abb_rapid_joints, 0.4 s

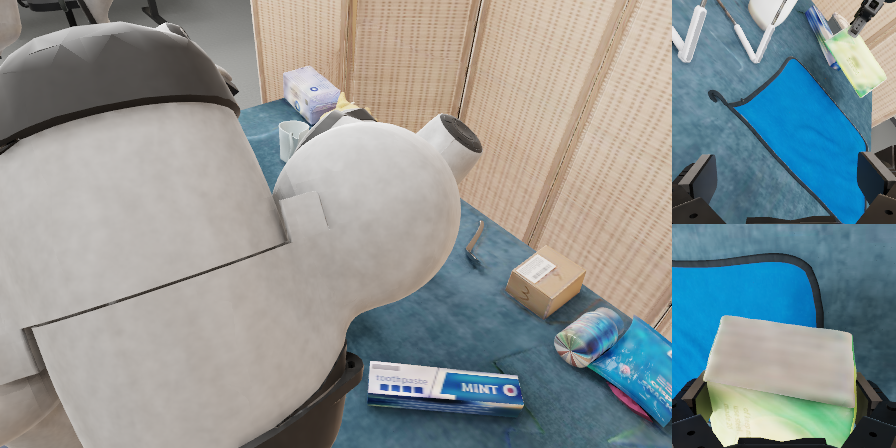R joints -74 49 78 -134 -29 124 -21, 431 -135 121, -29 38 -88, -2 -92 -39, 77. L joints 59 22 -20 -134 -47 104 60, 392 323 125, 10 -91 -40, -61 -38 70, 85. Camera 140 -627 698, 37 66 -65, 87 -49 0
T_ROB_R: MoveAbsJ [-74.2,48.9,77.9,-134.2,-28.6,124.4,-20.6], vmax, fine, tool0;
T_ROB_R: g_MoveTo 77.2;
T_ROB_L: MoveAbsJ [58.7,22.3,-19.9,-134.1,-46.6,103.9,59.7], vmax, fine, tool0;
T_ROB_L: g_MoveTo 84.6;

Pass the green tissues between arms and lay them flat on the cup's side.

T_ROB_R: MoveAbsJ [-73.7,49.0,80.4,-140.3,-25.1,135.1,-12.9], vmax, fine, tool0;
T_ROB_R: g_MoveTo 36.8;
T_ROB_L: MoveAbsJ [52.4,15.8,-23.2,-138.0,-44.5,102.2,40.7], vmax, fine, tool0;
